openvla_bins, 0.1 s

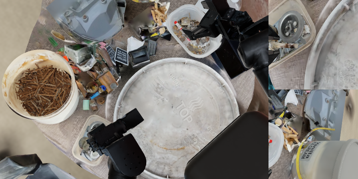R 182 -235 1122, -64 -29 71, 58 -79 20, 107. L -123 180 1127, -25 29 92, 55 83 -11, 20. Camera 1202, 0 -23 -97

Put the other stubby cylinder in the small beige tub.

128 128 128 128 128 128 255 128 128 128 128 128 127 79
